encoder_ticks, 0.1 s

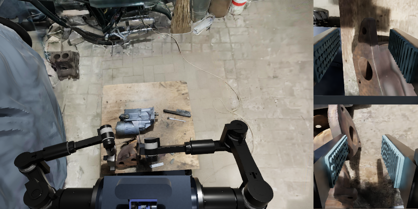R joints -25 93 -92 43 83 98, 289 51 116, 36 17 -92, -2 -98 -19, 37. L joints 22 45 -116 104 -94 16, 177 247 78, -17 14 -98, 98 4 -17, 54. Camera 68 -48 1346, 37 1 -93, -1 -100 -2
1761,3101,1004,2537,2994,3162,37,2300,2565,733,3229,984,2234,54

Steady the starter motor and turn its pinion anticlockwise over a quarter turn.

1764,3035,956,2545,2953,3221,40,2276,2564,729,3215,982,2232,56
